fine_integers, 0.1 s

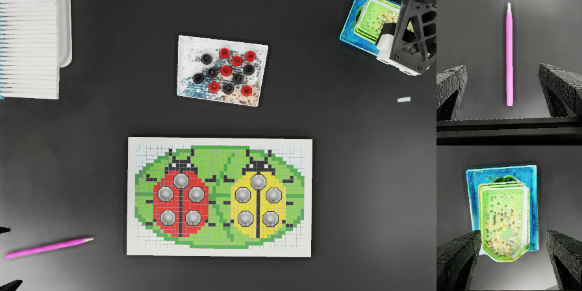R 166 -232 77, 15 8 -99, 90 -42 10, 58. L -134 256 76, 14 -61 -78, -98 -22 -1, 59. Camera -4 -2 730, 1 -1 -100, -1 -100 1
16632,-23242,7682,26202,16877,2616,5792,-13397,25555,7573,20523,-16530,7229,5900

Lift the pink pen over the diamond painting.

16194,-23366,10858,25772,16990,7245,5866,-13726,25381,7948,20271,-16478,7376,5900
